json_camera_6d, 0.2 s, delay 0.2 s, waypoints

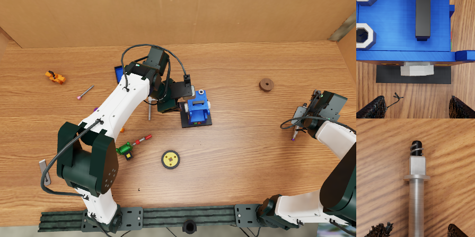R 488 -7 774, 38 -14 92, 88 36 -31, 38. L 0 -54 722, 50 26 83, 11 93 -36, 43. Camera 785, 1 -37 -93
{"right": {"position": [0.488, -0.007, 0.774], "rotation": [0.287, -0.923, -0.257, 0.880, 0.360, -0.309], "gripper": 0.038}, "left": {"position": [0.000, -0.054, 0.722], "rotation": [0.859, -0.272, -0.433, 0.112, 0.927, -0.358], "gripper": 0.043}}

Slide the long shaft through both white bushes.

{"right": {"position": [0.484, 0.000, 0.779], "rotation": [0.299, -0.924, -0.238, 0.879, 0.364, -0.309], "gripper": 0.038}, "left": {"position": [0.000, -0.053, 0.722], "rotation": [0.857, -0.274, -0.437, 0.118, 0.929, -0.352], "gripper": 0.044}}
